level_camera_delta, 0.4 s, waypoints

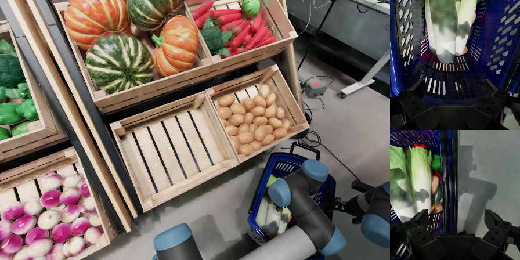R 596 838 179, 0 100 0, 87 0 -50, 85. L 392 849 190, 3 97 -24, 93 -12 -35, 85. Camera 1267, -1 81 59, 100 1 0

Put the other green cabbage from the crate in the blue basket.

R500500500500500500501 L499498502500500500501
